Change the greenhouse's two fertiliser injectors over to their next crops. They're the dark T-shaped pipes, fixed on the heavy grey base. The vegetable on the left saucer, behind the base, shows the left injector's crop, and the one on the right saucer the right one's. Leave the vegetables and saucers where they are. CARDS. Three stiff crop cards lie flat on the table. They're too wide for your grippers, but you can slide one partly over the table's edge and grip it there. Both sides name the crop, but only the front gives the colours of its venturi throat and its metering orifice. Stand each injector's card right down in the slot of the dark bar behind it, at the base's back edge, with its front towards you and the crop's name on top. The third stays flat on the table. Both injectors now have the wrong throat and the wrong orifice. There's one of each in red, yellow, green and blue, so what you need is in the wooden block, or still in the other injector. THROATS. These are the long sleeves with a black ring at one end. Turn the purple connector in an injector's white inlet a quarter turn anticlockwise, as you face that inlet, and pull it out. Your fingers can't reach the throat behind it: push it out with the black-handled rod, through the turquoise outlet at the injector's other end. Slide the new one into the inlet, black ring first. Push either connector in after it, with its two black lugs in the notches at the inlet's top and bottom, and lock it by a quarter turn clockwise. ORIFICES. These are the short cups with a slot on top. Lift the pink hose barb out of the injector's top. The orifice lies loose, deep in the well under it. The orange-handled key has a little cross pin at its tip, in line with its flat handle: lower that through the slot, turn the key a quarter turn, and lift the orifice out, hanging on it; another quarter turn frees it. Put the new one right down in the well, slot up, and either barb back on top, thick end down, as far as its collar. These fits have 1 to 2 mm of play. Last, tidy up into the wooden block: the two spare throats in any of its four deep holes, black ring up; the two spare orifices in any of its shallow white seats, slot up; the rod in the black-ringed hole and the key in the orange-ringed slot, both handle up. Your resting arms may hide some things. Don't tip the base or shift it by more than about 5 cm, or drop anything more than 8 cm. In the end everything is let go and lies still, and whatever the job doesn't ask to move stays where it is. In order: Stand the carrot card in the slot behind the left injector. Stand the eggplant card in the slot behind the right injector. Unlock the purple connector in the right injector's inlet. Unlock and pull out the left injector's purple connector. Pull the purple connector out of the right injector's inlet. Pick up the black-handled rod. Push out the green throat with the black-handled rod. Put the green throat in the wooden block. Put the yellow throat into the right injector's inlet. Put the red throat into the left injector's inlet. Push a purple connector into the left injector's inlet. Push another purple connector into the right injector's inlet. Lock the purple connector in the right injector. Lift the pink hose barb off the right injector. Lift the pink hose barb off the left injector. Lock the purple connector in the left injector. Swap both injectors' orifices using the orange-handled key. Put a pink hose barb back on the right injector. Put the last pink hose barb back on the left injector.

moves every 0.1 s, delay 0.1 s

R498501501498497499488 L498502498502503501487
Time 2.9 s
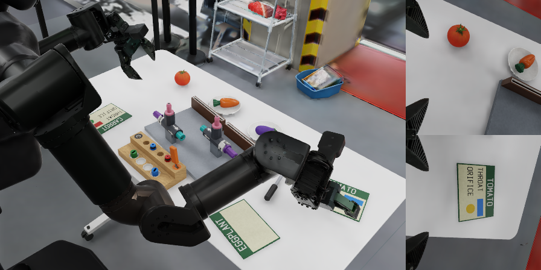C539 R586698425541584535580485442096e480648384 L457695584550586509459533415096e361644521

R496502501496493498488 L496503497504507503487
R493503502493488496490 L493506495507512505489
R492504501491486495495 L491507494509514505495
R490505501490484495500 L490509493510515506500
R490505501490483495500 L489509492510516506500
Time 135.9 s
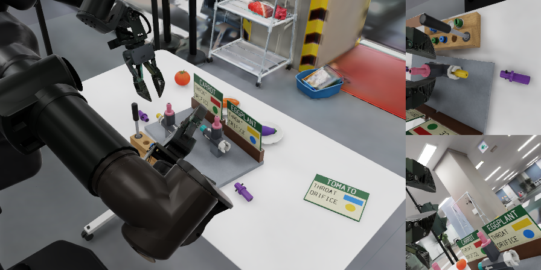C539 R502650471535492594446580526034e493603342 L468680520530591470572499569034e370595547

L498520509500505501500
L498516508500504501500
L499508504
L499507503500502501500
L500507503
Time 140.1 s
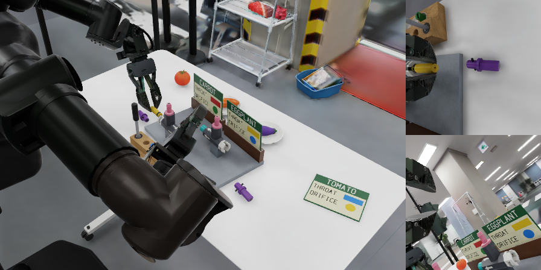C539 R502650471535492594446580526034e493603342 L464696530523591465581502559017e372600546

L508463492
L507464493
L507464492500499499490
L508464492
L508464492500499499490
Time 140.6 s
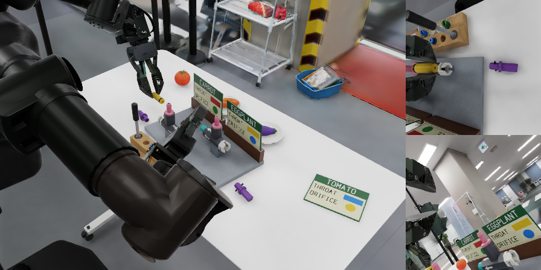C539 R502650471535492594446580526034e493603342 L467679526524591466580501560017e372592547

L509465490
L511466487500499499490
L515472481
L519478478500499499490
L521491474500499500490
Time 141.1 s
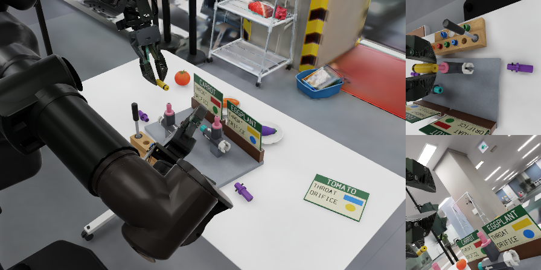C539 R502650471535492594446580526034e493603342 L472664520526591467578501563017e375586547

L521502473500499500490
L519513474500499500490
L517519476
L516522478499499500490
L515524479
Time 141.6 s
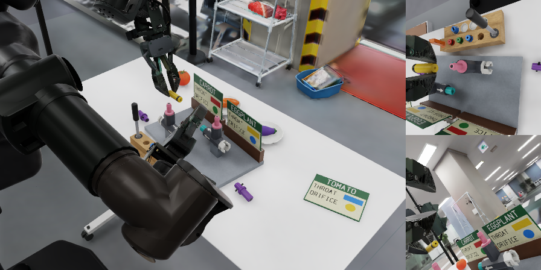C539 R502650471535492594446580526034e493603342 L484669507527591468576500565017e388589543

L514526480500499501490
L513526479
L513527480499499500490
L513527481
L513527480
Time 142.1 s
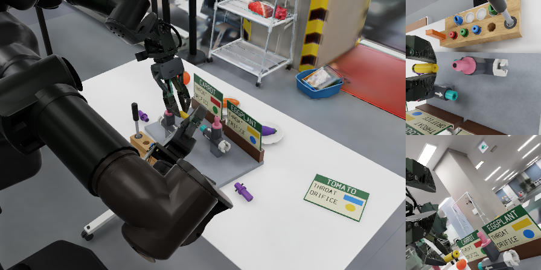C539 R502650471535492594446580526034e493603342 L491681499528591468575500566017e397596538

L514527479500499501490
L513527480
L512527479
L513527481499499500490
L513527481
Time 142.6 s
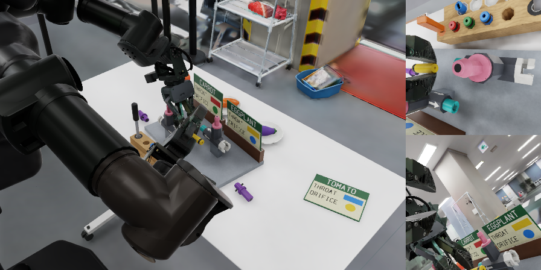C539 R502650471535492594446580526034e493603342 L498694490528591469574500567017e406604530

L507517488
L506514489
L509515490
L507516487500499500490
L503514492
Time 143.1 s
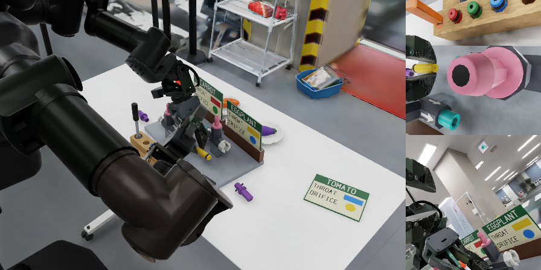C539 R502650471535492594446580526034e493603342 L504704483529590469573500568017e412610523

L501512495
L501511498
L500509497
L500507497e499509495
L500507498e499510495
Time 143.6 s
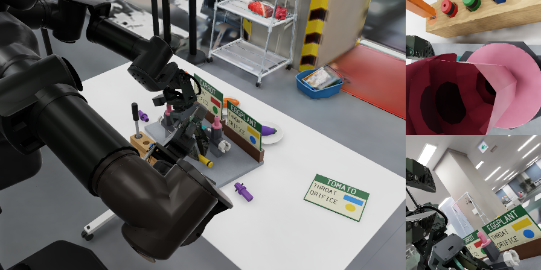C539 R502650471535492594446580526034e493603342 L504709483529591469573500569017e413613521

L500507497
L498508496
L497507493
L497506492
L497506492
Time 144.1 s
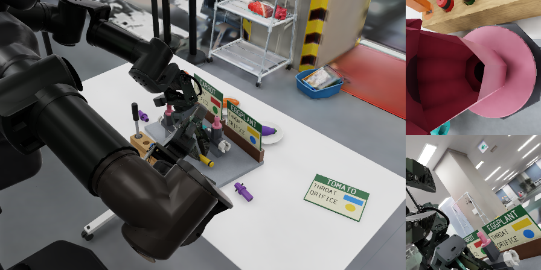C539 R502650471535492594446580526034e493602342 L505710484530591470572499569017e412615520

L497506492
L497506492
L497506492
L497506492
L496506492
L496506491
L496506491
L496506491
L496506491
L496506491
R507500492 L497496491498499501490
R514500485 L497486490498496501490
R519502481 L499475490499493500490
R518502481 L503467496500492499490
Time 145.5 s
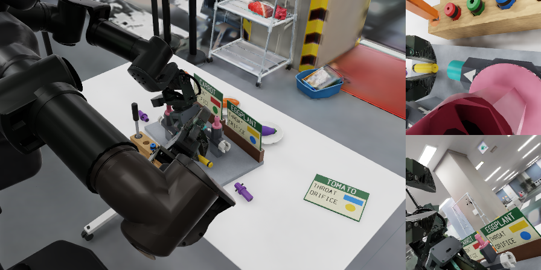C539 R505649467534492594446580527034e493599341 L504707482530591471569501572017e412615520

R511502488 L504476494499490499490
R504502496 L505489494500488500490
L501508492499491501490
L501516491498495500490
L499519495499496500490
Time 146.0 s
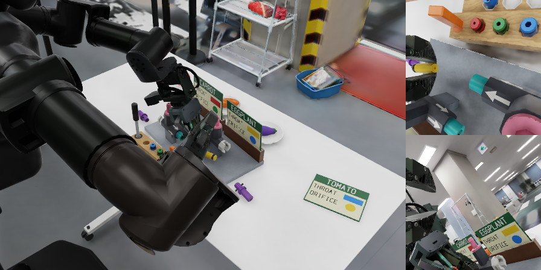C539 R509650464534492594446580526034e493596340 L506702480535591477556500583017e412616519

L500510495
L501507496
L502508498
L499510498
L499509497500499501490
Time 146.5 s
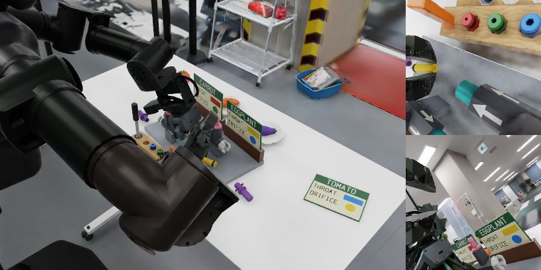C539 R509650464534492594446580526034e493596340 L506708480536591478553500585017e412620517

L500506498
L500505498
L499506499
L499507497
L499504497
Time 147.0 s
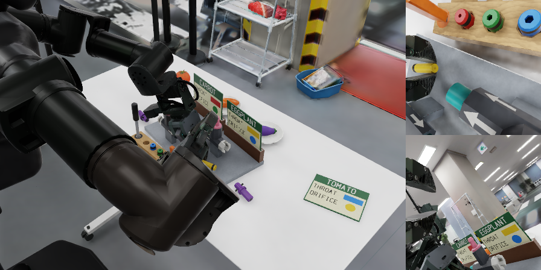C539 R509650464534492594446580526034e493596340 L506711480536591478552500585017e412621516

L500501498
hold
hold
L500500498
L500500498
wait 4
R501497499498501497500 L500500499499500500518
R502495499495502494500 L500500500500500500518
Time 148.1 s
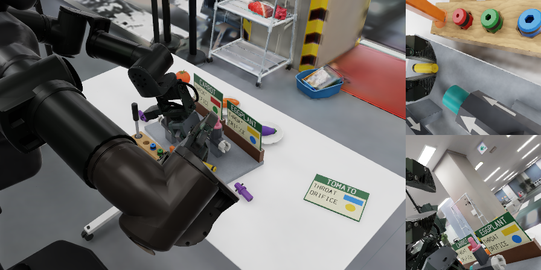C539 R509650464535493593447581526034e493595340 L506712479535591478553500585018e412622515

R502490500491502490500 L500500501500500500515
R502485501489503487500 L500500501500500500507
R503482501488503486500 L496489503
R502483501487502486500 L492479506
R502482501488501486500 L492469510
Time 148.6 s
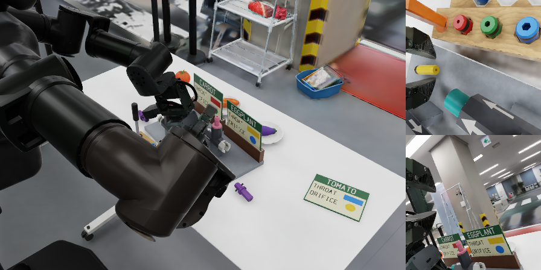C539 R510646463540504592465593511034e493587339 L504709479535591477553501585034e411621517

R502483501488501486500e493489493 L492465511
R502488501493500491500e493497493 L497475507
R503484502494500491500 L498475507
R504485500488501488500 L494470508
R502483501487499487500 L496463512e495477516
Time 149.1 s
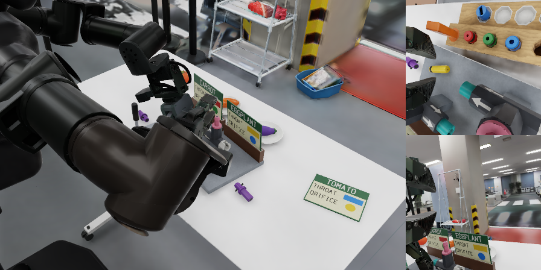C539 R512641463543514589485599491034e491581337 L500696482535591477553501585034e408616523

R502485502487497487500 L495463511e496475516
R503489501486497487500 L495464514
R502492501486496487500 L494464512
R501494501486495488500e495491497 L492465514
R502497501485495488500e494493496 L490466516e489472517
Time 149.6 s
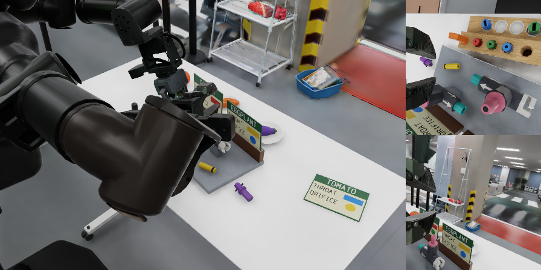C539 R513636463543528586509593465034e489574337 L496679487535591477553501585034e405606530

R503495502486495487500 L487470519e485470519
R503497502487494487500 L486473524
R502501502486494488500 L482479525
R503502501485494489500 L479483526
R502502502486493489500 L478488527e471480517
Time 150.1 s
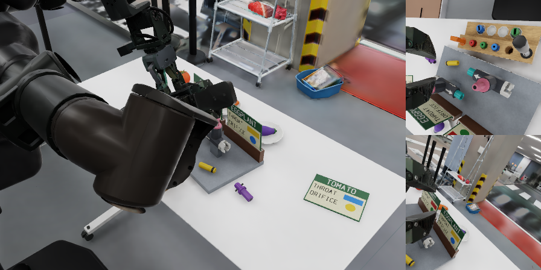C539 R513637463542542581532576444034e488571337 L487666496535591477553501585034e396596539

R504502502486493488500e500502499 L477492528e469479516
R502504503486493488500e501507499 L475497530
R503500505487493488500 L476501529
R502502504486493489500 L477507526
R503503504487493489500 L477510526
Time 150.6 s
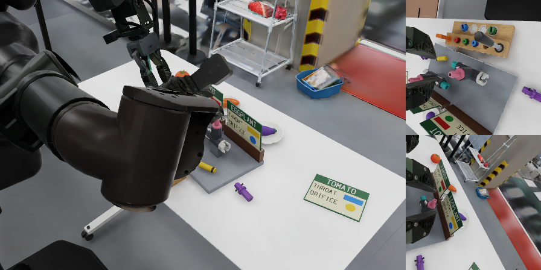C539 R513641463541556572553550431034e489572337 L475664510535591477553500585034e381590545

R502504505487492489500 L478516523
R501506505486492490500 L479521521
R502504506488493491500 L482525516
R502502506491494492500 L486523512
R501502505492495494500 L489519508
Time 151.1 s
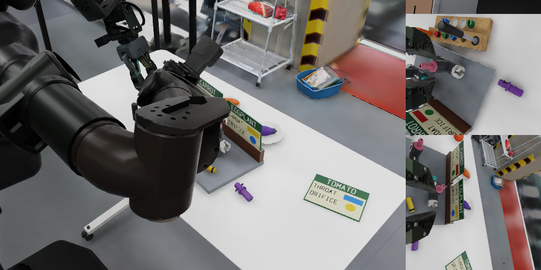C539 R513645464543566562568521430034e494580341 L466673520536591478553500585034e369592548

R501500504496497496500 L494511505
R501498505498498497500 L496510503
R502501502496498497500 L497510503
R501500503497498497500 L495511504
R502499503497498497500 L497509503
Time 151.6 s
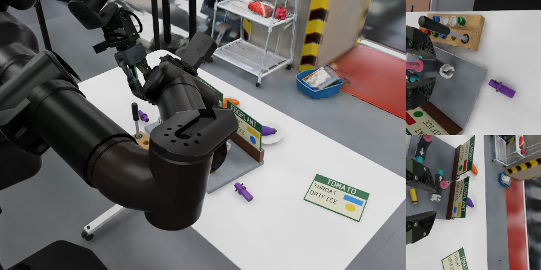C539 R513647465544569558573510433034e497589344 L464679522536591478553500585034e366594548

R502499503497498497500 L497508503
R502499503498499498500 L497507503
R501500502498499498500 L497507503
R502500502498499498500 L498507503
R502499502e503501503 L498505502
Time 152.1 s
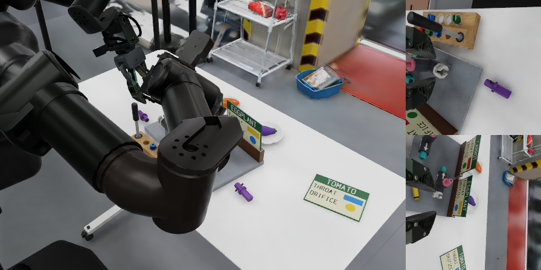C539 R513648465545570555575503434034e498594346 L463683523536591478553500585034e365596548

R502498501e501497501 L498502501
R502497500
R501498501
R501498501
hold
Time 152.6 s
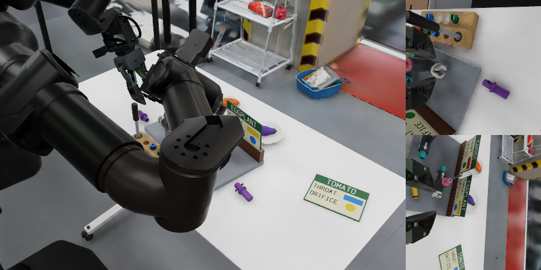C539 R513648465545570555576502435034e499595348 L462684524535591478553500585034e364596548

hold
R501505501493496495500 L497514504
R501510501486492491500 L494528507
R497510508487491492500 L489537508
R497509509487492492500 L489536508
R497511508486492492500 L491532507
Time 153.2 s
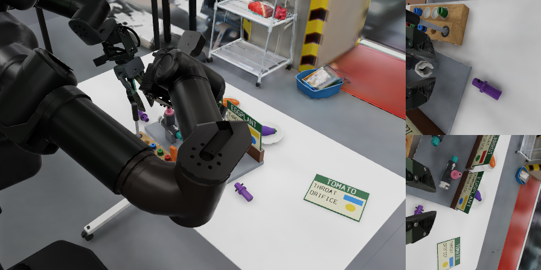C539 R514652465550574545580480444034e503604357 L460694526536591478553500585034e363600547

R497511509486491492500e514504537 L492528506
R497512508486490494500e514494534 L495515503
R499511506485489494500 L498505500
R500511506486488496500
R499512507486487499500
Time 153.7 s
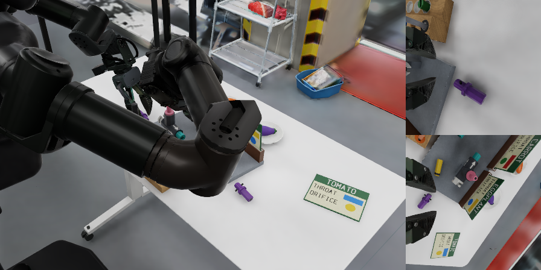C539 R513660467551580532585457471034e509606377 L457703528535591478553501585034e362603546

R500512506486488500500e509481527
R499512506487487500500e508478527
R501510505487486500500
R501511505486486500500
R499513505486487501500
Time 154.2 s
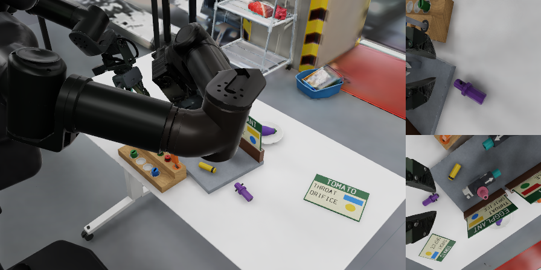C539 R513667468544587523589454501034e512599389 L458703528535591478553501585034e362603546

R498513506487487501500e501482531
R498513506487486501500e500481531
R503509506487486499500
R500512506486486500500
R500511506487486500500
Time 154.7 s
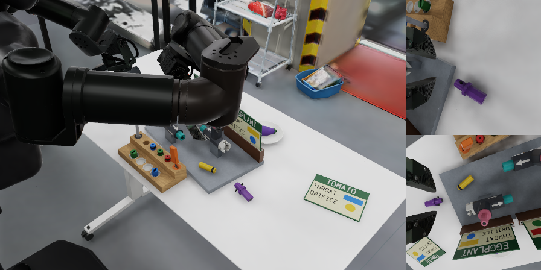C539 R511676469535593508586464537034e511591407 L458703528535591478553501585034e362603546

R502509507487485499500
R501511506487485499500e490477531
R500512507487485499500
R500513506486485499500
R498514507487485499500
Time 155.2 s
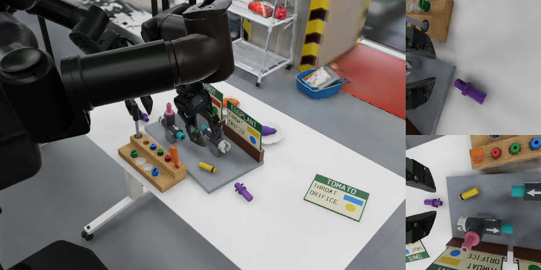C539 R510682471533594495575477562034e507580421 L458703528535591478553500585034e362603546

R499515507487485499500e475475538
R499518508486485500500e473484539
R501518509486485499500
R495522511491490499500
R492522511495495499500
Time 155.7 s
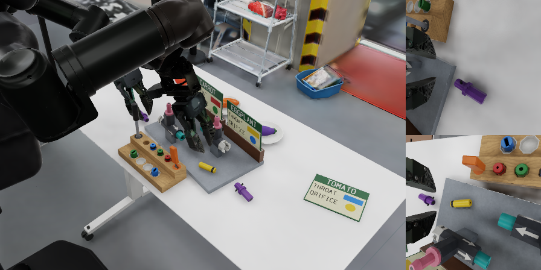C539 R508692475535592481557495582034e496574438 L458703528535591478553500585034e362603546

R489520509496497500500
R491517508497497500500e496523507
R494512506499497500500e501522501
R493512503
R494508503
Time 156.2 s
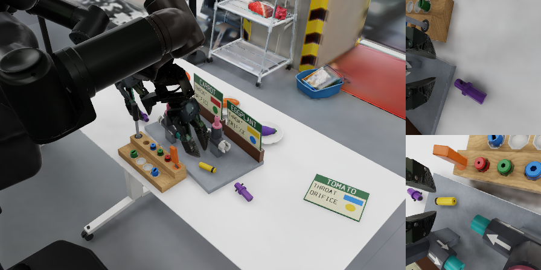C539 R505700479537591479553499585034e492583444 L458703528535591478553500585034e362603546

R495507504
R495506505
R496506505e500515500
R496506505e501516498
R495508502
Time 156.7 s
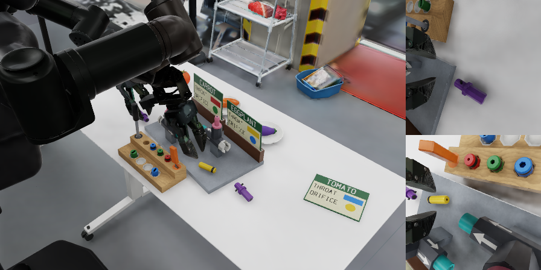C539 R503703481537590479552499585034e491587445 L458703528535591478553500585034e362603546

R497504501
R498501501
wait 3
R501505499
R504509497
R505510495500501501500
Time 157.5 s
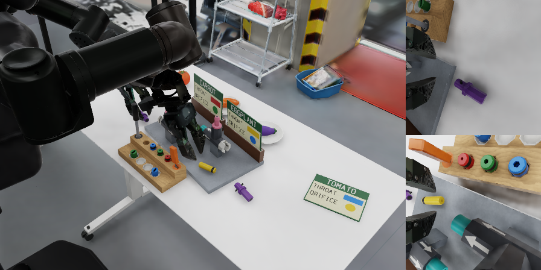C539 R502705481537591479552499585034e492590444 L458703528535591478553500585034e362603546

R505508495
R504507497e505511493
R503507497e505512493
R501509496
R502508497
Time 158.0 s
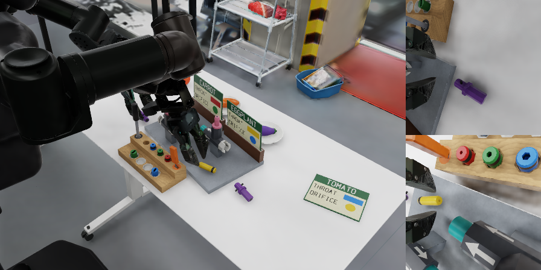C539 R504709480536591479553499585034e493594442 L458703528535591478553500585034e362603546

R502506498
R502503498500500500466
R502501499500500500466
R502500500500500500476
R501500500500500500484
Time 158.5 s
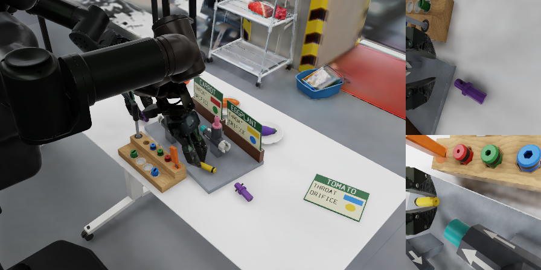C539 R505711479535591479553499585017e493595442 L458703528535591478553500585034e362603546

R501500500500500500484
R501500499500500500484
hold
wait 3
R500490500
R500479500
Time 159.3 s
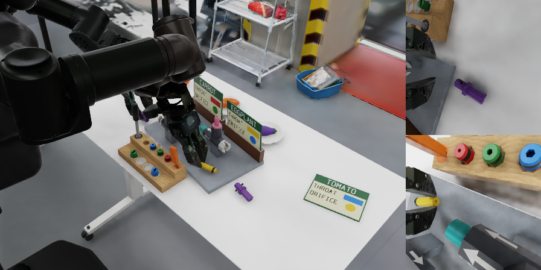C539 R505710479535591479553499585017e494594441 L458703528535591478553500585034e362603546

R502473501499495502490
R502472502499490505490
R506472500499486505490e515469480
R508471500498484506490e516470476
R506473498498483507490
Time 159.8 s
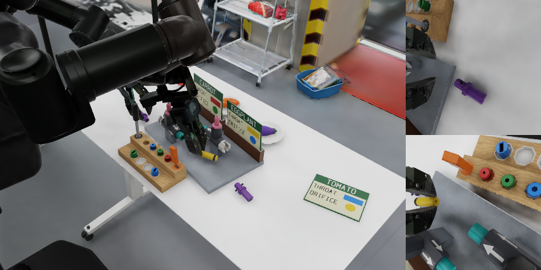C539 R505697479530594482534507594017e499580434 L458703528535591478553500585034e362603546

R508472500499483506490
R507472499499483506490
R507472499500483505490
R508472499500483505490
R507472499500482505490
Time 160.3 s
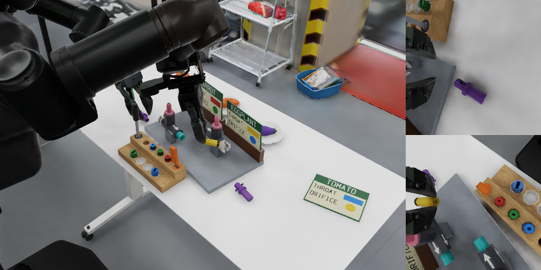C539 R506685479524596489504510599017e503567423 L458703528535591478553500585034e362603546

R508473499501482504490
R508473499501483504490e506487471
R508474499501483504490e505491473
R509475501502483504490
R510476500502483504490
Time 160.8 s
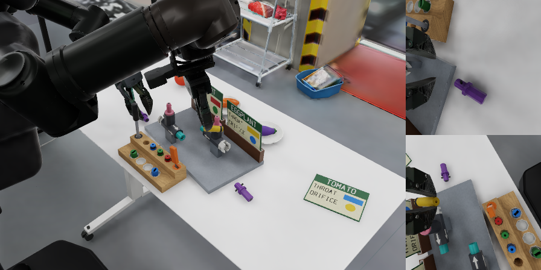C539 R508671478517599498465508593017e506559409 L458703528535591478553500585034e362603546

R511478499502483504490
R513480499502483503490
R514481499502483503490
R515483499502483503490
R517484499503482503490
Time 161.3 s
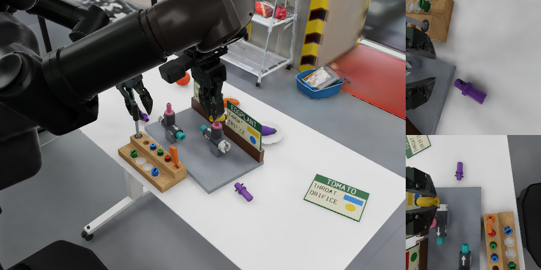C539 R513663477510599504438503578017e507557403 L458703528535591478553500585034e362603546

R520490498503482503490
R523495496503483503490
R521502496503483502490
R519506497504483501490
R514511497505482501490
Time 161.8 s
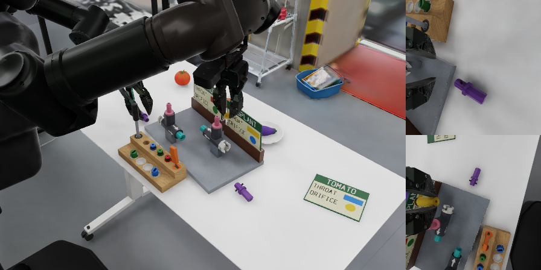C539 R522660475502599511415496552017e508560401 L458703528535591478553500585034e362603546

R513514497505482501490
R510517498505482502490
R508519499505482502490
R506521498504482501490
R505521499505482500490
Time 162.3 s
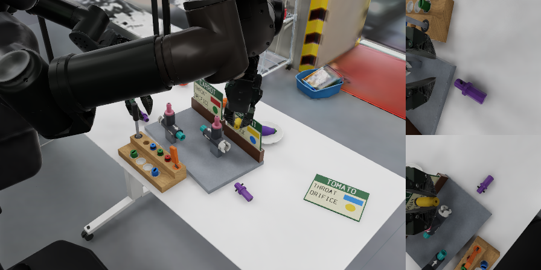C539 R529669473493598520402490516017e511569397 L458703528535591478553500585034e362603546

R504523499505482500490
R504525496504482501490
R502527496505482501490
R503527497506483500490
R502527496506483500490
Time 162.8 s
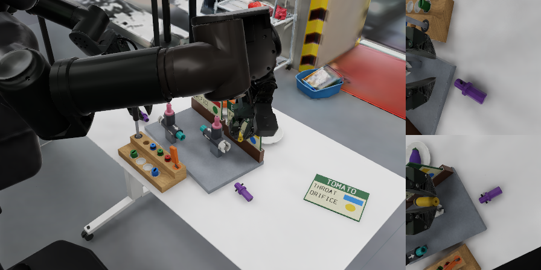C539 R531681473485595526402490481017e513575393 L458703528535591478553500585034e362603546

R502527496506483500490
R503527496506483499490
R504526496506485499490
R502517497504491500490
R502514497503493499490
